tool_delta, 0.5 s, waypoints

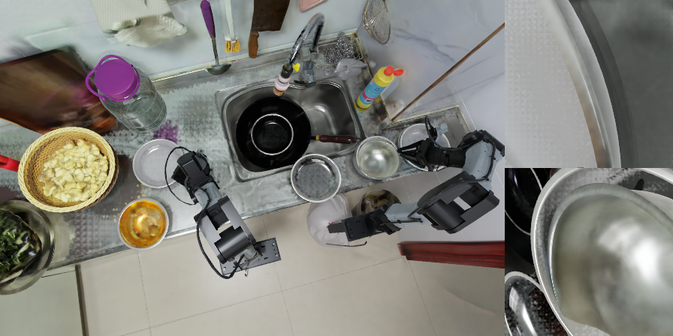R 504 934 279, -62 71 33, 62 70 -35, 21. L -268 1052 234, -62 72 32, 63 70 -34, 5. Camera 1085, 0 97 23, 100 0 0

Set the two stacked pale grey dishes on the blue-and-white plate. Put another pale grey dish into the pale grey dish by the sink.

R500500500500500500499 L525505445499500500496
